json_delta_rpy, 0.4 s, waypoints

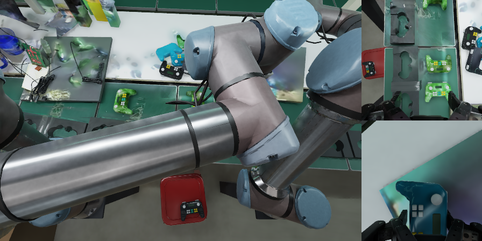R 729 -431 110, 10 12 -99, -61 -78 -16, 72. L 329 -140 279, 8 8 -99, 99 -9 7, 88. Camera 85 0 757, 33 0 -94, 0 -100 0

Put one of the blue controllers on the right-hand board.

{"right": {"rotation": {"roll": -0.1, "pitch": 0.0, "yaw": 0.0}, "grip": 0.36}, "left": {"position": {"x": 181.1, "y": -6.3, "z": -88.4}, "rotation": {"roll": 8.2, "pitch": 6.1, "yaw": -3.8}}}
